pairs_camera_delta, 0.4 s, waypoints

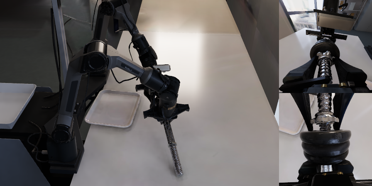R 95 100 1259, 0 52 85, 98 -15 9, 22. L 79 32 1294, 18 83 -53, -97 8 -21, 49. Camera 841, 0 -85 -53

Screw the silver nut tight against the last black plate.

R: position x=+6 y=-6 z=+0 rotation rx=+0.5 ry=+1.7 rz=+0.0 grip=-22 | L: position x=+14 y=+10 z=+18 rotation rx=-0.7 ry=+2.0 rz=-1.0 grip=-1
